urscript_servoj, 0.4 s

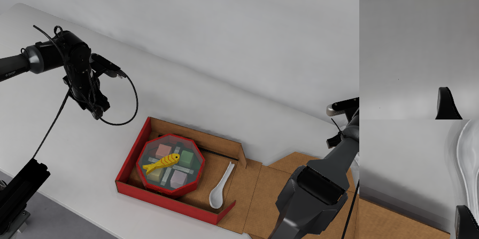R joints -14 132 -118 3 58 -52, 540 -415 88, 36 -3 -93, 55 -80 24, 24. L joints -16 90 -69 0 70 -5, 288 210 150, 5 -1 -100, -23 -97 0, 42. Camera -201 -297 984, 54 28 -79, 46 -89 0
servoj([-0.2437, 2.3086, -2.0531, 0.0559, 1.0162, -0.9007]) # right
rq_move(194) # right
servoj([-0.2839, 1.5748, -1.2062, 0.0051, 1.2233, -0.0819]) # left
rq_move(148) # left

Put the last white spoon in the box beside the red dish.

servoj([-0.2914, 2.4169, -2.2405, 0.1123, 1.1176, -1.0101]) # right
